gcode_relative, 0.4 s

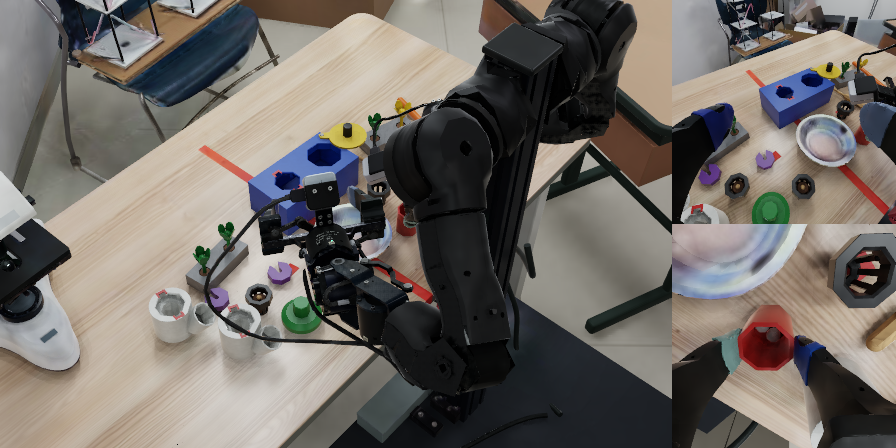R 202 -93 38, 13 12 -98, 68 -73 0, 38. L 215 128 239, 79 -59 -20, -59 -80 2, 100. Camera -372 735 1126, 45 -50 -74, -74 -67 0

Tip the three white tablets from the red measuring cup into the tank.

T1 G91 G1 X-29.3 Y-8.1 Z43.4 A-0.1 B0.3 C-0.8 S0.0
